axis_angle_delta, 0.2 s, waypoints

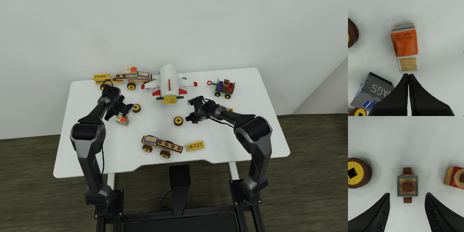R 378 -133 60, 33 9 -94, 27 -96 0, 45. L 421 290 81, 10 18 -98, -87 50 0, 1. Camera -145 19 1007, 50 -3 -87, -7 -100 -1

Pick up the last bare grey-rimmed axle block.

right position: 0.6 0.0 -1.3; rotation: 0.31 0.40 -0.86 0.1; gripper: 4.5
left gripper: 0.2
